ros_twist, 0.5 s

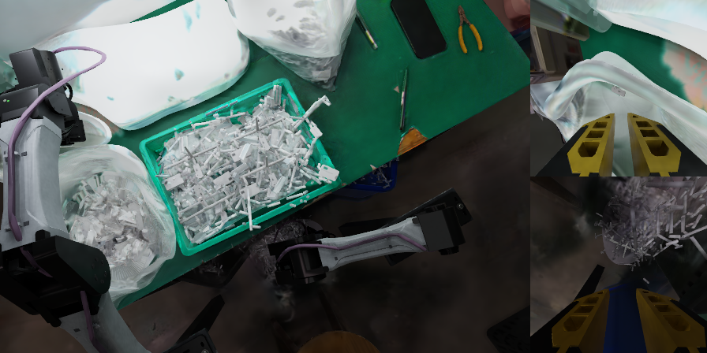R 46 -136 -455, -1 -5 -100, 86 50 -4, 34. L 539 295 74, 31 50 -81, -16 -81 -56, 16. Camera 152 0 749, 15 -8 -99, -48 -88 0

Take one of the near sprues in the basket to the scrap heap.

right_twist: {linear: {x: -0.002, y: 0.003, z: 0.148}, angular: {x: 0.01, y: 0.02, z: -0.05}}
right_gripper: {position: 0.034}
left_twist: {linear: {x: -0.041, y: -0.040, z: 0.079}, angular: {x: -0.07, y: -0.06, z: -0.07}}
left_gripper: {position: 0.016}
